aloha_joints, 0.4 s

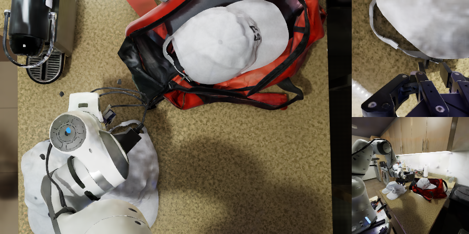R joints 8 29 13 -126 -15 154 -12, 512 211 26, 1 0 -100, -72 70 -1, 29. Camera 510 9 1155, 3 0 -100, -2 -100 0
[0.135, 0.511, 0.229, -2.197, -0.264, 2.695, -0.218, 0.33]

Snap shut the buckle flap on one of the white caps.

[0.103, 0.499, 0.259, -2.216, -0.281, 2.685, -0.410, 0.33]
